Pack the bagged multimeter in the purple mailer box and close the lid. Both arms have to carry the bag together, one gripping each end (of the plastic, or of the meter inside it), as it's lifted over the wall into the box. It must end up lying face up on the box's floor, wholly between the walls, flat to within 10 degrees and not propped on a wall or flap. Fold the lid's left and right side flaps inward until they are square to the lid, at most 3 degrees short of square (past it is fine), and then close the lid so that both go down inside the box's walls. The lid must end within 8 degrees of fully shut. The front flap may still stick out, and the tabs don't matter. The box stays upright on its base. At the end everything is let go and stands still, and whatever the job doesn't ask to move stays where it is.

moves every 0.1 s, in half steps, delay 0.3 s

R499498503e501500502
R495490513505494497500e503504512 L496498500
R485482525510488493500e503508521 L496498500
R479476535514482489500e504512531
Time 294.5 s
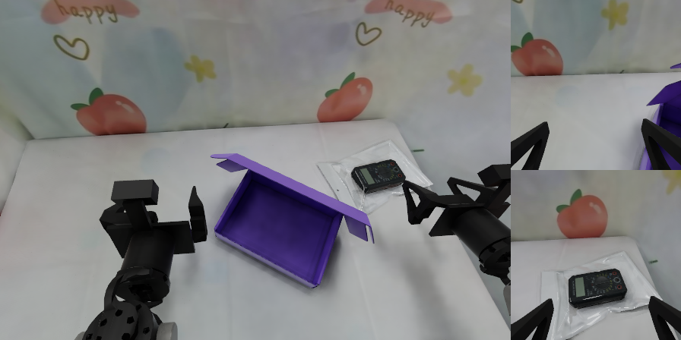C558 R583599313491539592600503509089e593587155 L465595302493535594600500508089e485586144

R474468546520476486500e503518543
R465466551521470483500e505520551
R460472551521466479500e506520559
R457474550521462474500e507520565
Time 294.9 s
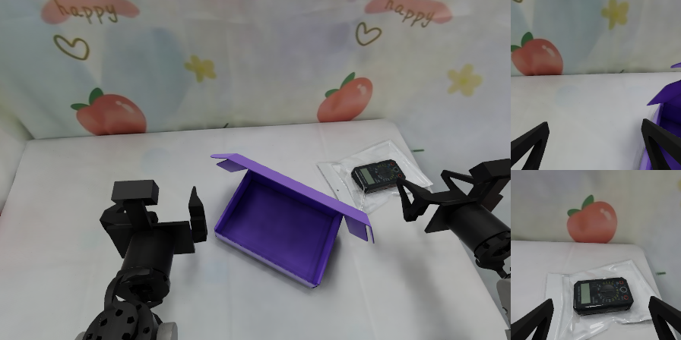C558 R579597316483534592598497519089e593588158 L465595302493535593600500508089e485586144

R457480548518458469500e508520572
R457490545515456466500e508520576
R462500541512454461500e510518580
R470512535508452456500e509516582
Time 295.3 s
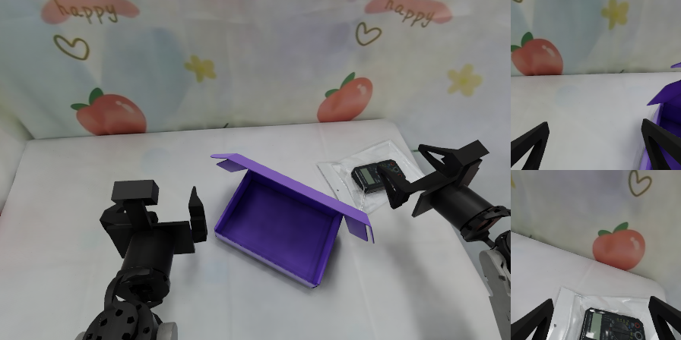C558 R568594323462527589587478543089e593591167 L465595302493535593600500508089e485586144

R481524529504452454500e509512582
R495532527499456452500e508510581
R511540523495458449500e508506581
R527542520493462448500e509504578
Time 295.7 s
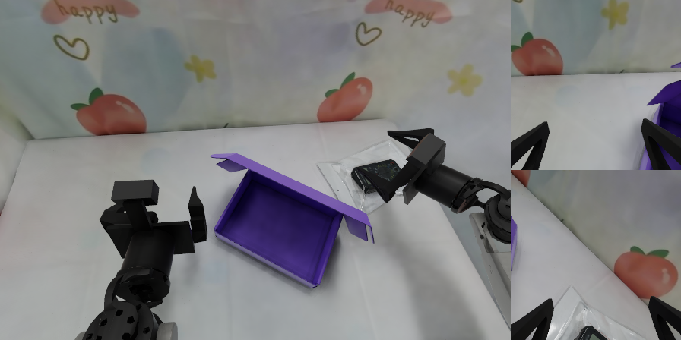C558 R559598328442536573557455568089e594594181 L465595302493535593600500508089e485586144

R543540519489466450500e509502573
R553536517488472452500e507498570
R562530517487476455500e506498564
R564524513486480458500e506496559
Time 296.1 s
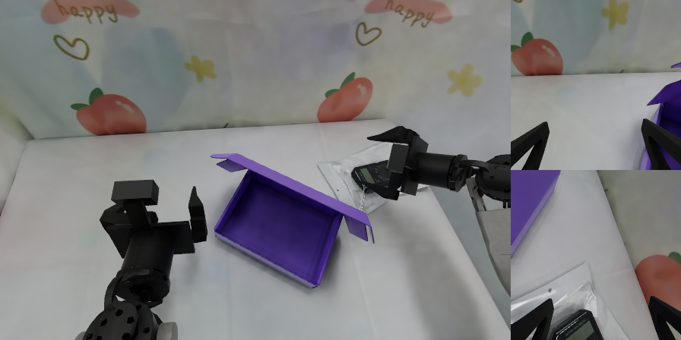C558 R560609329440562551515447583089e595595195 L465595302493535593600500508089e485586144

R562514512487486464500e507496552
R555504513490490471500e507496541
R545500511493492477500e505496533
R531498509496496487500e504496522
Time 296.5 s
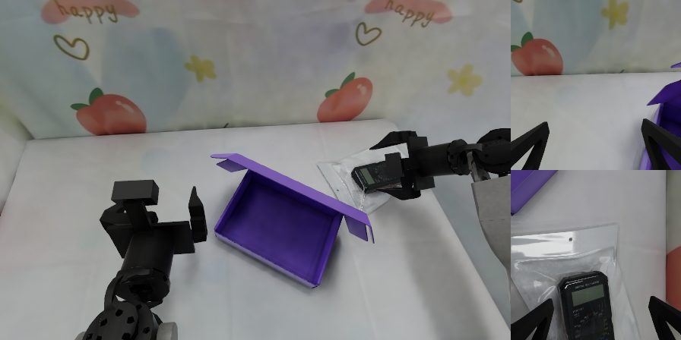C558 R571617329456584533484457589089e595595206 L465595302493535593600500508089e485586144

R515496508e504498513
R511494508
R510494506
R508494507
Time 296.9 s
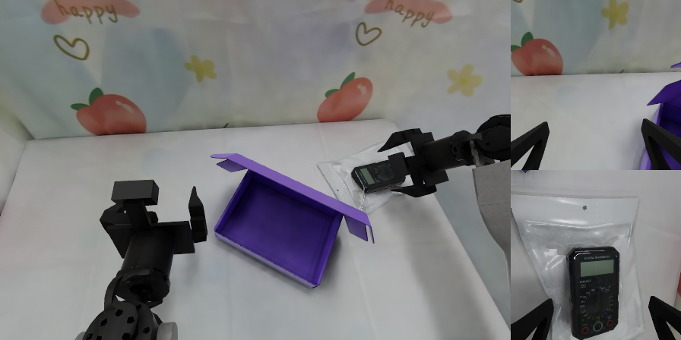C558 R578618329466590526475464590089e596595211 L465595302493535593600500508089e485586144

R508494507
R508494507
R507496505
R504498503
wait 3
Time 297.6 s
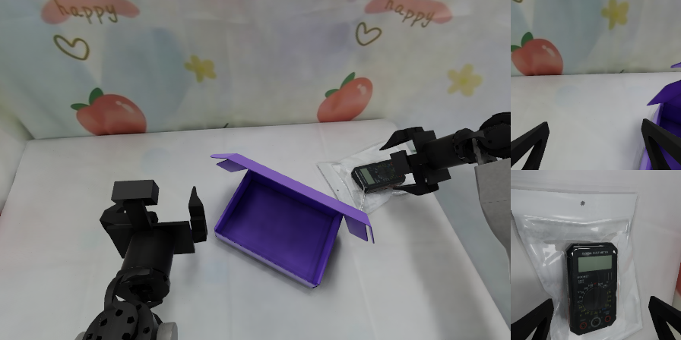C558 R579618330467590527475464590089e596595212 L465595302493535593600500508089e485586144

R495520503489500496500
R489538505482502495500
R487536511484502494500
R484526508488502497500e524494526
R488524503488502497500e535494521
R498520505491500495500
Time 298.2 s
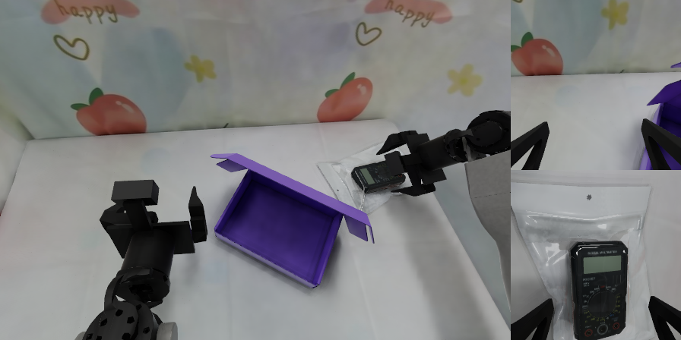C558 R579623330469593520474472593089e596594215 L465595302493535593600500508089e485586144

R508516507493502495500
R497510504
R493510503496500500500e528494513
R492514502493500499500e536492514
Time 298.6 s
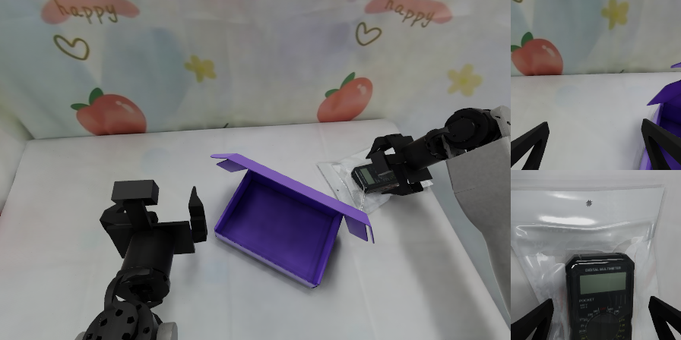C558 R577627331471595513474480594089e600593218 L465595302493535593600500508089e485586144

R502514504494502496500
R510508506496504495500
R499504503
R496502502498500501492e523494507
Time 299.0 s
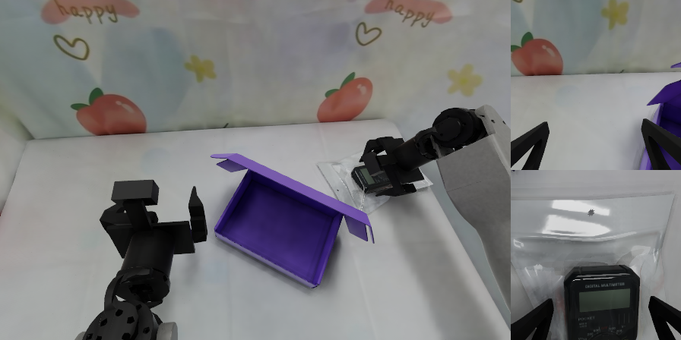C558 R574630331472596508473484595089e603592221 L465595302493535593600500508089e485586144

R498502501500500500492e524496504
R503500501500500500484
R508500503502502499484
R498500501500500500484
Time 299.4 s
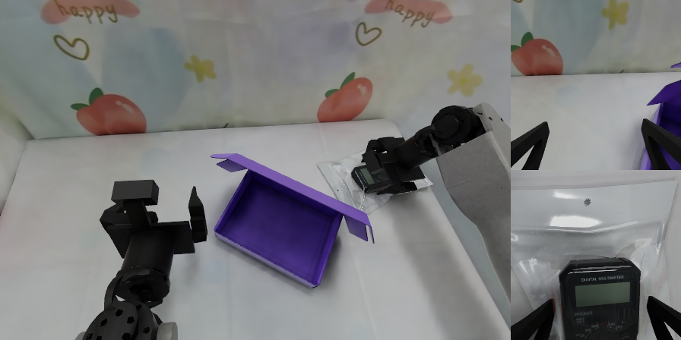C558 R574631331473596506474486596083e604592222 L465595302493535593600500508089e485586144

R497500499500500500484
R498500501500500500492
R500500500500500500492
R500500500500500500492
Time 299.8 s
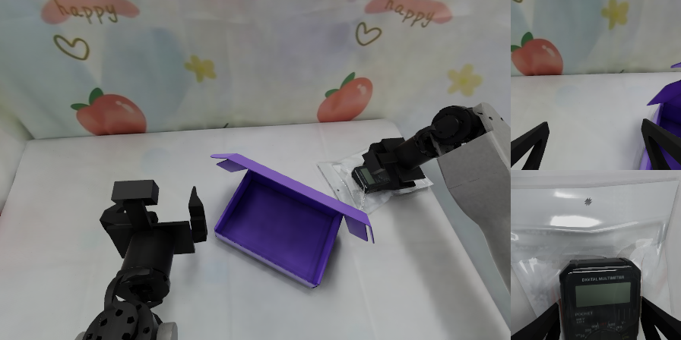C558 R575631332473596507474486596068e606591223 L465595302493535593600500508089e485586144

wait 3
R512496483500514500490
R525492468500526500490
R528494442500530500490
R525506423498528501490e535508416
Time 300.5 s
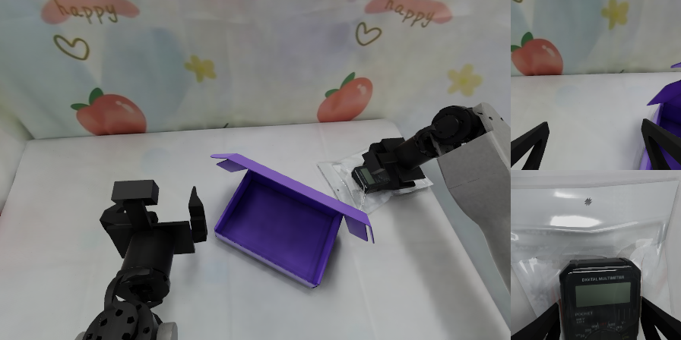C558 R575630332473596507476486596068e606592221 L465595302493535593600500508089e485586144

R518508427498522501490e542502422
R516506428497520499490
R520502426496524497490
R509498436497522499490
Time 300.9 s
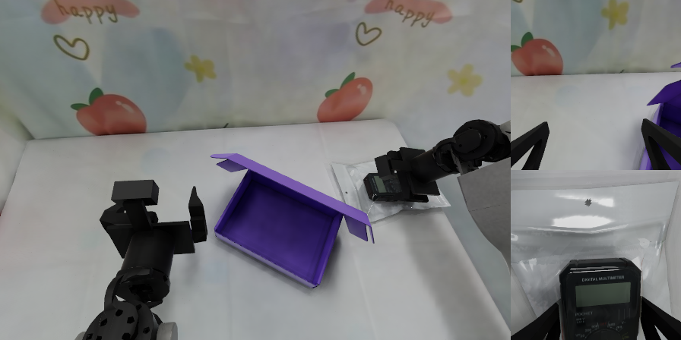C558 R580629322475596513496486599068e608593210 L465595302493535593600500508089e485586144

R495500431495522503490e517496434
R495504425493524503490e520494430
R503502434494520501490
R498502432492520502490
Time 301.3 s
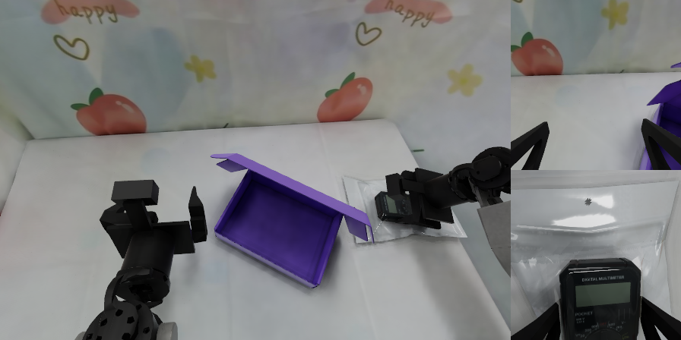C558 R583629310478596515513488598068e612593197 L465595302493535593600500508089e485586144

R494502427492526502490
R486500431493522503490e506490439
R480502427493518503490e508488438
R486502425492516502490
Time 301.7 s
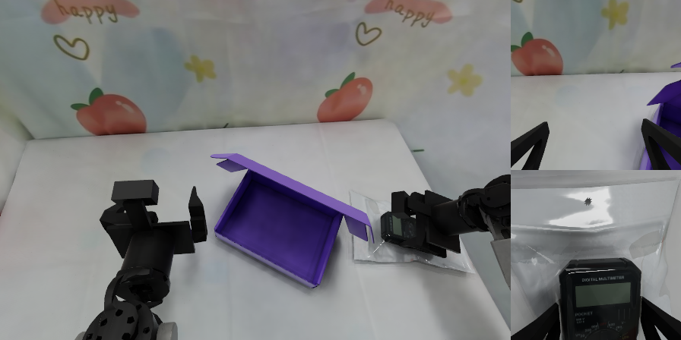C558 R583630297480597514529493595068e613592185 L465595302493535593600500508089e485586144

R485498432492514502490
R473502431495508504490
R473504440
R476502447
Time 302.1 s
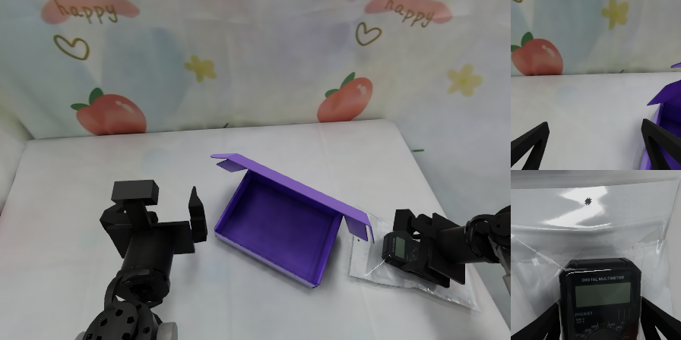C558 R580629284480597512542498591068e613590173 L465595302493535593600500508089e485586144

R479504452e467490454
R483502464e464492462
R483502475
R487502477
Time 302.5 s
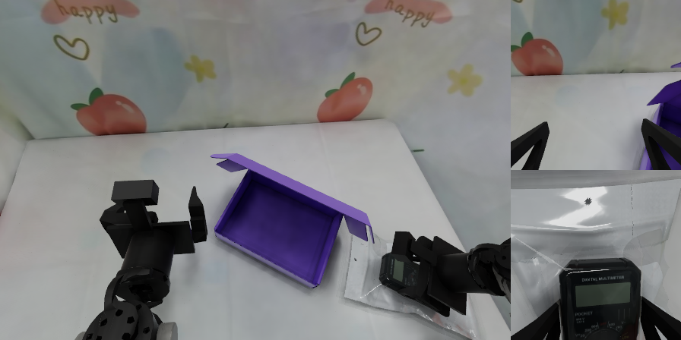C558 R577630274479597512544499590068e609588163 L465595302493535593600500508089e485586144

R492502479
R491502478
R490502478e473496480
R488504479e468496480
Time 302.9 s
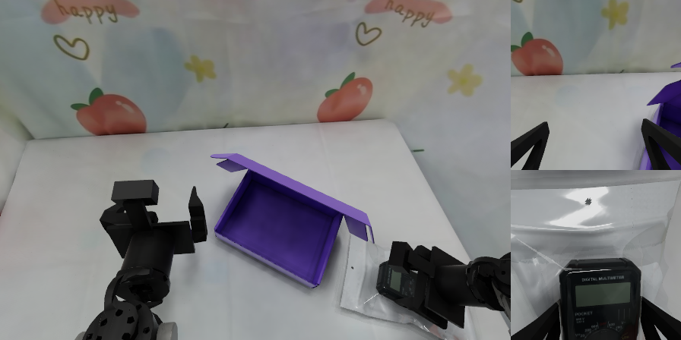C558 R574630270479597512545498589068e605587158 L465595302493535593600500508089e485586144

R484504477
R488504479
R496502487
R496502491
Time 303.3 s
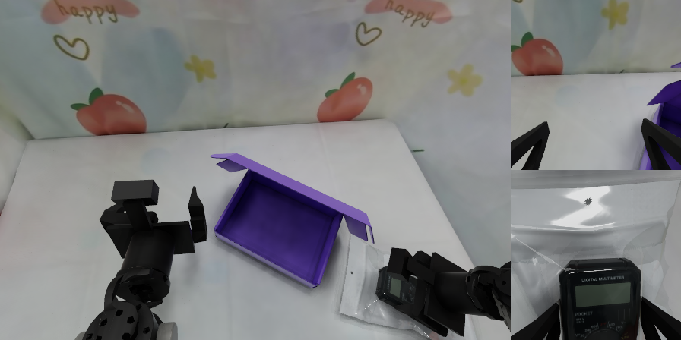C558 R573630268480597513545497589068e602586155 L465595302493535593600500508089e485586144

R495502494
R495502494
R497500493
R497500493
R497502495
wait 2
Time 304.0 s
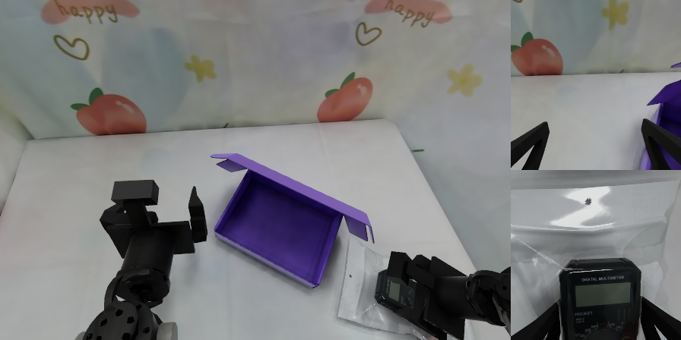C558 R573630266479597513545498589068e601586154 L465595302493535593600500508089e485586144

hold
R499500498498500501516 L527502491502514499500
R499500498498500501516 L554502483504528498500
R499470498503500505511 L556506477504530500500
R502440499507500510500 L544510476503524501500
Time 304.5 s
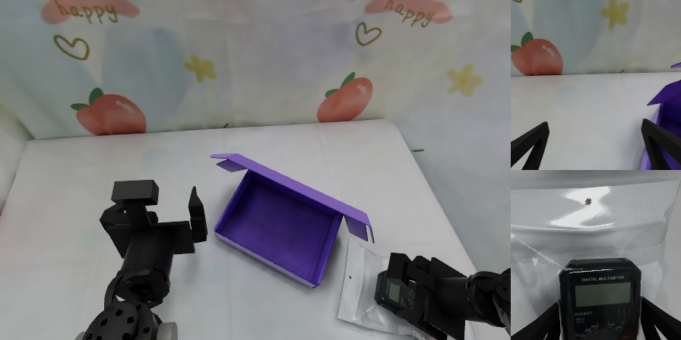C558 R572630266479597512545499589070e601585153 L465594302494534594600500507089e484586144

R500420496509500514500e494492483 L540508481504522498500
R504448500508502507500e492496488 L526504490502514499500
R474474497507502510495 L526504490502514499500
R441486493508502516495 L536504487502518499500
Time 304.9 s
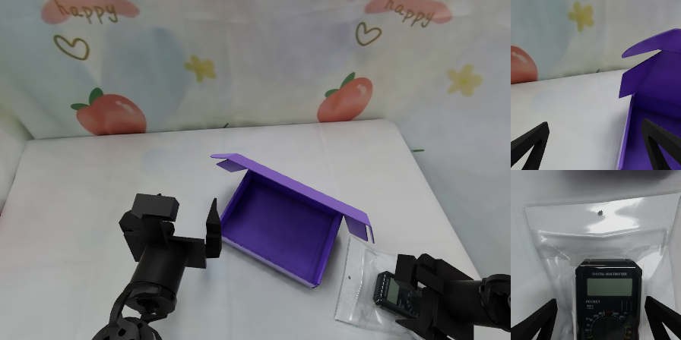C558 R571623264473596512544501590082e600585152 L475595299511531594599499488089e477583139

R423482488510500522500 L543506484502522499500
R449484491508500516500 L527506487502514499500
R454486493507502514494 L525506488502514499500
R443486497510502515494e482488477 L535506485502518499500
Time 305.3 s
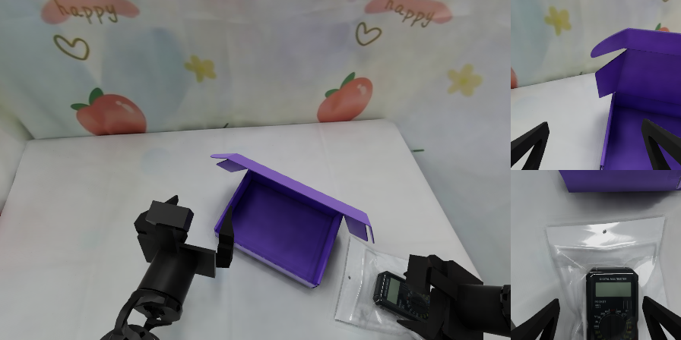C558 R565618263465592518544500590077e596583148 L482595297523529593597499477089e472582137

R430484494511502519500e483484475 L543506484504522498500
R448488490505500515500 L526506490503516501500
R458496509505502511492 L526506490503516501500
R447498528509502514492 L536504487502518499500
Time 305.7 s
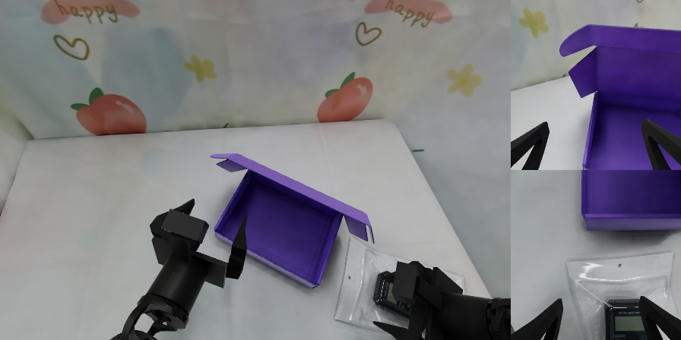C558 R553615262454586523544499590071e589581144 L488595294534527590594499465089e468581136

R435498536511502517491e488512521 L541506484502520499500
R452498525506502513495e512512521 L526504490502514499500
R472502525504500505484 L509502496502506499500
R483506528505502502485
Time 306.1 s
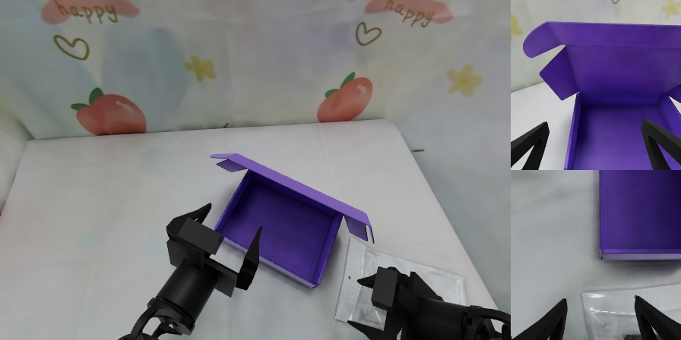C558 R541614263446579527545500589062e585580142 L495596292545525586589499454089e463580136

R477502531505502506492
R472498525503500507500e514514524
R479498521504502505500e527514523
R491500518
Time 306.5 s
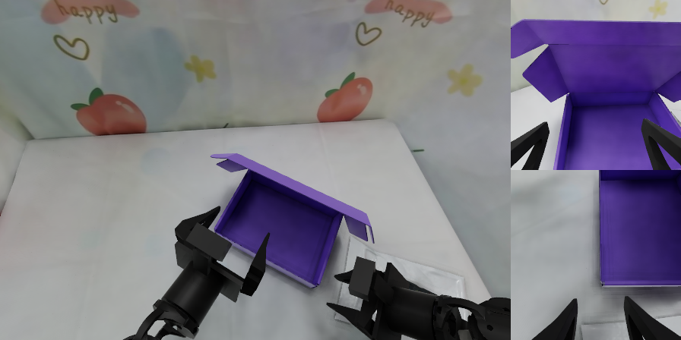C558 R535615266442576529545501589043e586582145 L497597290548524584587499450089e461580136

R499502516503502501500
R492502515
R490500516e511508517
R492498520504502503500e516510519
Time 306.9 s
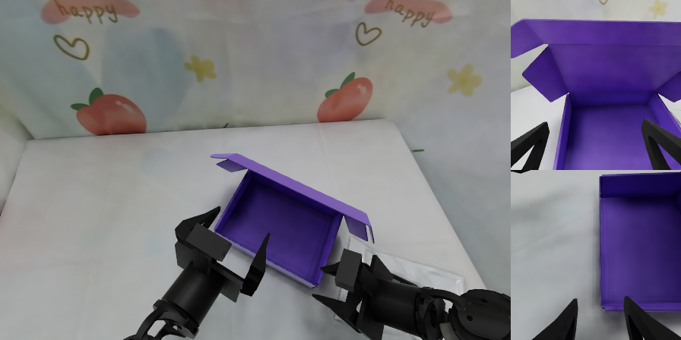C558 R529615269438573530545501589043e587583148 L497597290549524584587499450089e461580136

R495496513
R503502510
R503500507
R503498507
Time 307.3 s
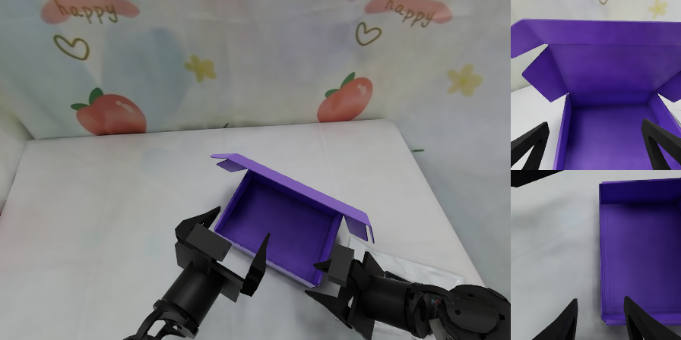C558 R527615271436571531545502589043e588584149 L497597290549524584587499450089e461580136

R504498509
R506498508
R503498505
hold
hold
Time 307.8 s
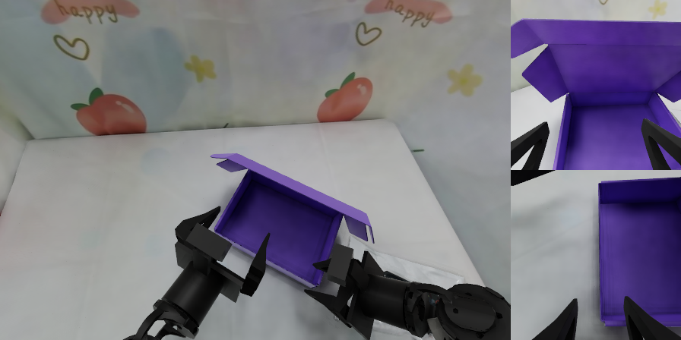C558 R526615271436571531545502589043e588584150 L497597290549524584587499450089e461580136

hold
R501498502502500499494e519502506 Le498500501
R488520508502500499494 L512498516507500497500
R475542512 L526498532514500493500
R478534509498500501488e509508518 L520498528509500496500e519516524
R474524506499500503492 L520494532510500493500
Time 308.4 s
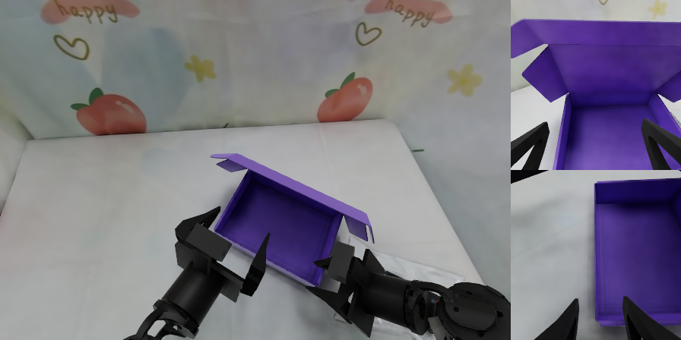C558 R527616272438571533546500589039e589585151 L498597291549523584587499450089e461580137

R489510505500500500494e524508517 L513492523509500496500e513512518
R489524510 L518498529511500495500
R487524506500498500492 L528496540512500492500
R491516504500500500486e511504513 L520498532506500495500e519516531
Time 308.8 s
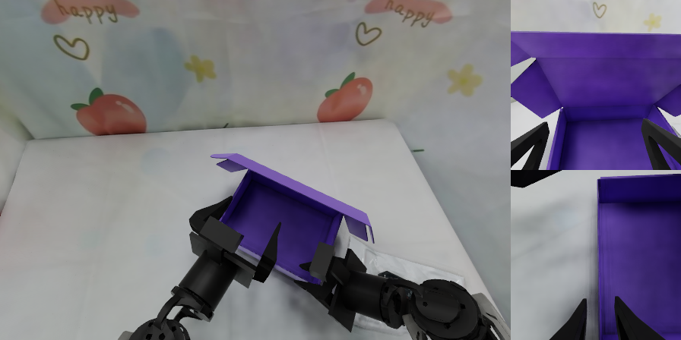C558 R523621274437571532546500589026e590586153 L502596296551515585586499449089e464583141

R489506501498500501489 L518494538507498497500
R491502500498500501493 L522492545511500495500
L524500553511500495500
R497502499500500500492 L518494538507500497500
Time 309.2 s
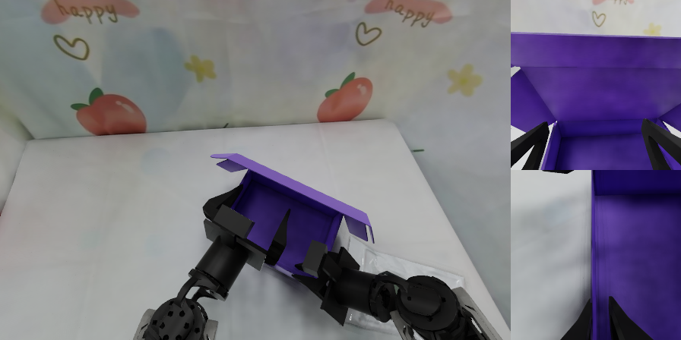C558 R521625275438571532546500589013e592587156 L506596302551508585586499449089e468586147

R496500497500500500494 L508490516
R498500496 L500494504
hold
hold
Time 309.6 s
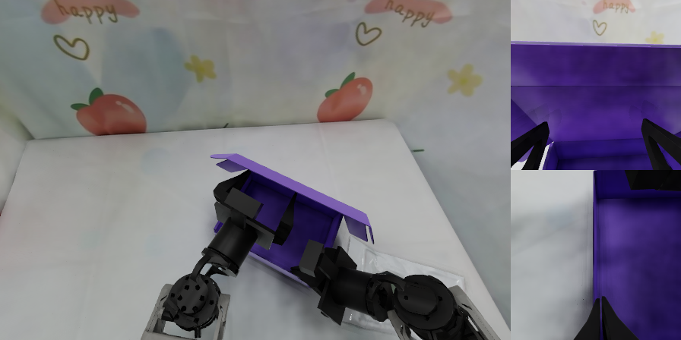C558 R521625275437571532546500589002e593587157 L510596309552502586586499448089e471589154

L511502519
L521500539
L530498561
L534486575
L522486554
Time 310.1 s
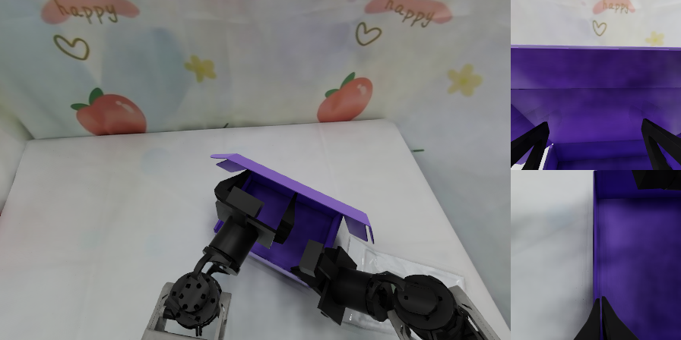C558 R521625275437571532546500589002e593587157 L511597310552503586586499448089e471590156

L522492554
L527496560
L524502550
L523488542
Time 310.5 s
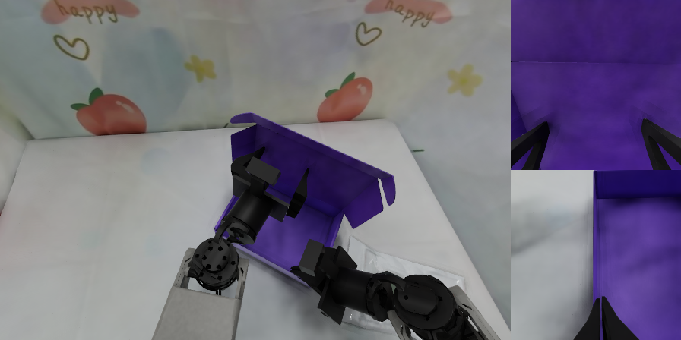C558 R521625276438571532546500589002e593587157 L516595322552501585585500448089e475593167

L515490535
R501500502500500500522 L501498506
R500500500500500500522 L490498478
R504494498500500500532 L476500450492504506500
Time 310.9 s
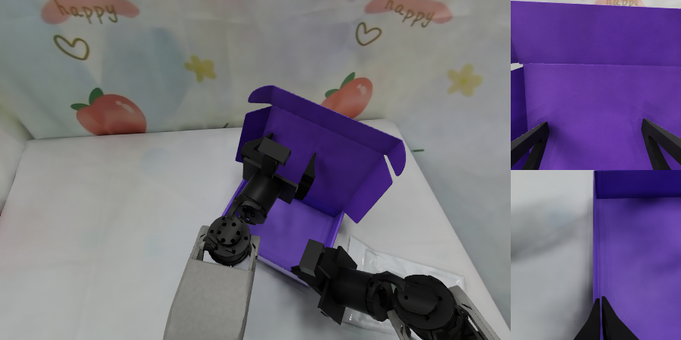C558 R521625276438571533546500589002e593587157 L520595330552502586586500448089e478595174

R507488497500500500518 L470506434486512511500
R509484496500500500510 L460504435485514514500
R506488495 L467502460491508509500
R512484492498500501519 L488502466493506508500
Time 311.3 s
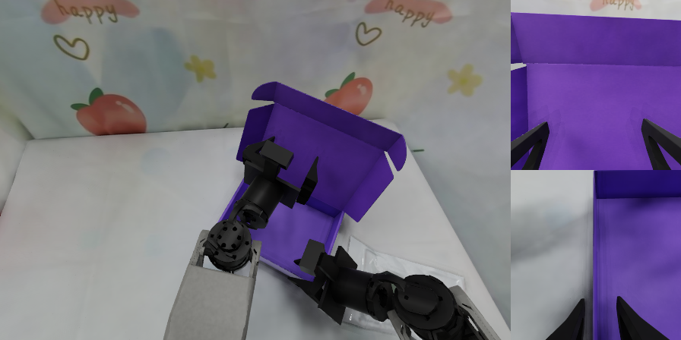C558 R521625276438571533546500589034e593587157 L520595325554505584584499446089e476594172

R515480490498500501518 L494504465492506506500
R514476493500500500510e496494487 L500498464494508505500
R510482493e491494486 L496504469494506505500
R509486496 L493506477494506505500
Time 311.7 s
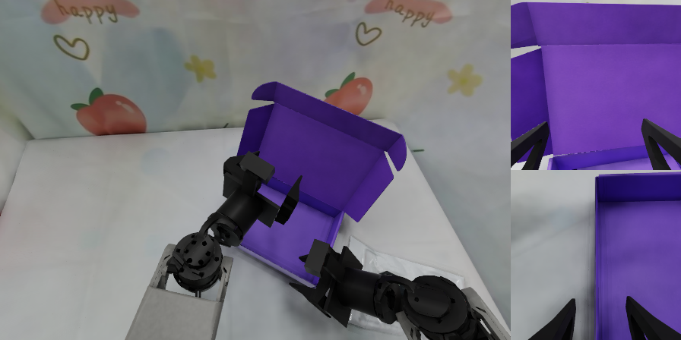C558 R522621275437571532546500589051e594587156 L513596317557515581581501442089e467592165

R505486496 L495502480495504504500
R507488497 L495500485497504504500
R507490497 L497500484496504502500
R506490495e488496490 L497502484495504504500
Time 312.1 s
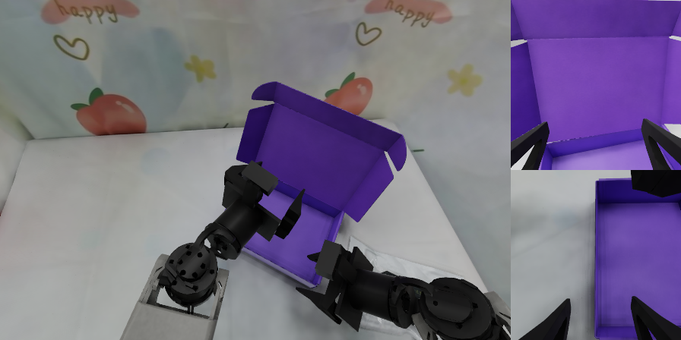C558 R524618274437571532545500589056e594586154 L514597311560520577579501438089e463591162

R507492497e488496490 L496500487
R505496497 L496500491
R499496498 L498500496
hold
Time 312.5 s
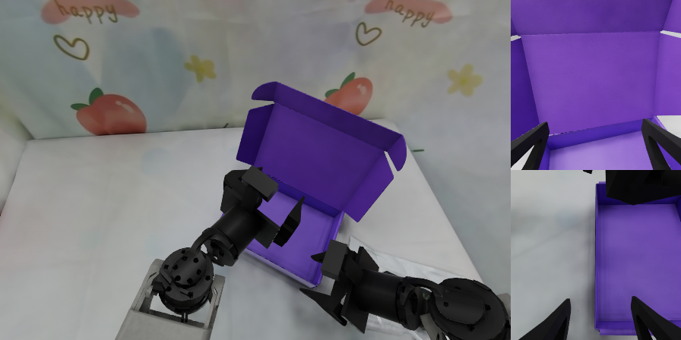C558 R526616273438571532545500589056e594586154 L514597308562523575577501436089e461590160

hold
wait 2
R523494484500500500522 L509500487498510505500
R550492469499500498522 L521504474496518511500
R563492460499502498512 L523506469498522514500
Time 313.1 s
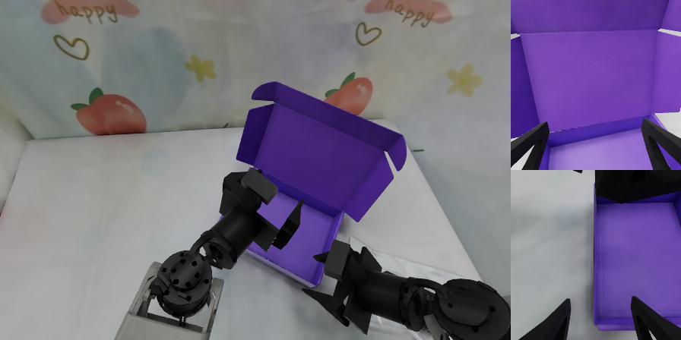C558 R526616273438571532546500589056e594585152 L514597307562523575577501436089e460589159

R569502460498500496512e527472451 L526506467498522514500
R567502465496500497511e526474458 L525504470496522515500
R567502472496502495507 L524504471498522514500
R567504478497500495500 L524504471498522514500
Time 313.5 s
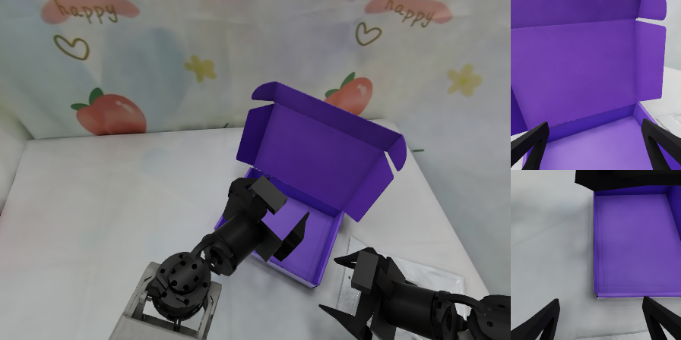C558 R535614268438572533546500589080e598582147 L517598302569529567569505427089e454588160

R574508484499498494500 L524504471498522514500
R574510487497498495500 L525504470497522512500
R571510486497498493500 L522502472498520514500
R572510487497498493500 L524504471498520514500
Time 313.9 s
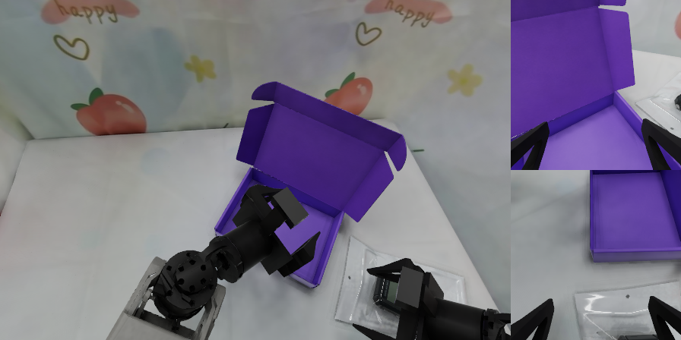C558 R549614263440574532547500588088e604578141 L522600295575538554556509417089e446586163

R570510488497498495500e525486488 L524502471497522512500
R572510487497500495500e520486486 L524504473498522514500
R572510487497500495500 L523504473498522514500
R568512485496500495500 L523502473498522514500
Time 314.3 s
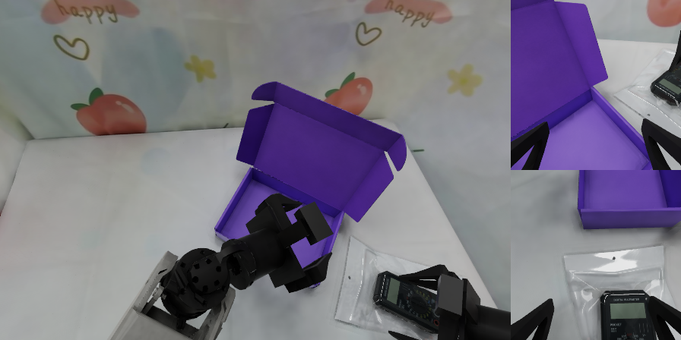C558 R564616261443577530546500589088e611575138 L528601288579546542541511410089e440585167

R572514487495498494500 L525504479498520514500
R574514488497498493500 L528506484500520513500
R573512489497498495500e508492494 L530504488499520512500
R542510491e488500494 L538510491499526516500
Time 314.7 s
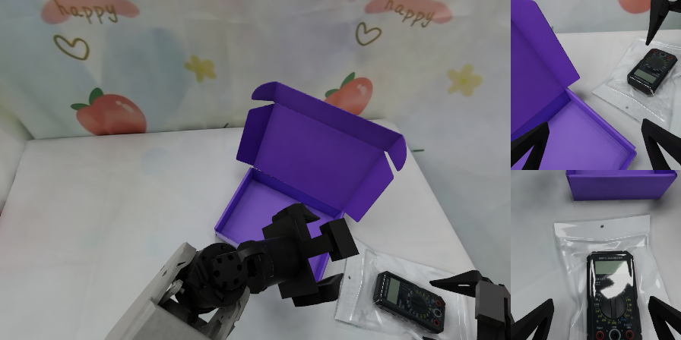C558 R578617259445579529546500589088e615572136 L533602282579554528525512404089e435584174

R512506497 L547518495498530519500
R493502499 L554516501499532521500
L554514507499530521500
L561510506498532519500
